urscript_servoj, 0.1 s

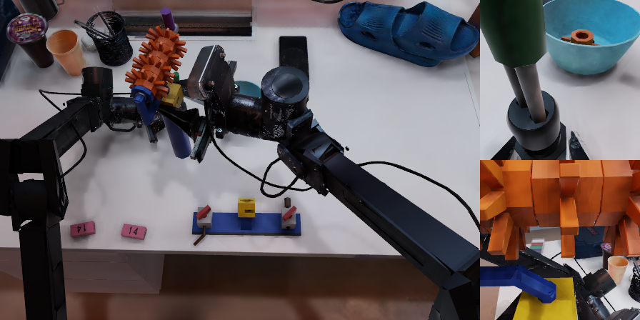R joints 37 109 90 21 -38 -1, 382 139 324, 23 97 0, 97 -23 0, 34. L joints 2 144 106 -17 60 53, 559 188 26, 32 -85 -41, -93 -36 1, 31. Camera 17 -3 843, 46 5 -89, 5 -100 -3
servoj([0.6498, 1.9056, 1.5658, 0.3621, -0.6577, -0.0154]) # right
rq_move(156) # right
servoj([0.0423, 2.5095, 1.8429, -0.3037, 1.0513, 0.9164]) # left
rq_move(165) # left

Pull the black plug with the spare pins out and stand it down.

rq_move(188) # right
servoj([0.0457, 2.5434, 1.8689, -0.2963, 1.0847, 0.9225]) # left
rq_move(196) # left
